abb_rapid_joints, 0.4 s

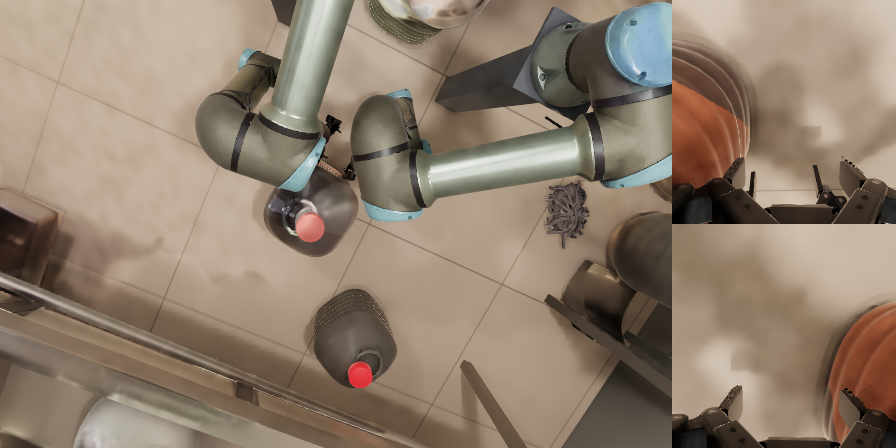R joints -141 24 86 -212 -94 42, -352 -62 92, -9 20 -98, -99 4 10, 87. L joints 276 18 98 -212 -65 -77, -337 19 160, -6 -44 -90, 100 -8 -3, 87. Camera -314 85 1531, -18 -14 -97, 43 -90 5
T_ROB_R: MoveAbsJ [-140.8,23.6,85.7,-211.7,-93.9,42.5], vmax, fine, tool0;
T_ROB_R: g_MoveTo 87.5;
T_ROB_L: MoveAbsJ [276.1,17.5,97.5,-212.4,-64.9,-77.4], vmax, fine, tool0;
T_ROB_L: g_MoveTo 87.2;

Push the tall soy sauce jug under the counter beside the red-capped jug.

T_ROB_R: MoveAbsJ [-139.3,23.1,86.1,-213.0,-94.9,45.8], vmax, fine, tool0;
T_ROB_R: g_MoveTo 87.6;
T_ROB_L: MoveAbsJ [277.4,16.6,97.2,-213.4,-66.0,-73.3], vmax, fine, tool0;
T_ROB_L: g_MoveTo 87.1;
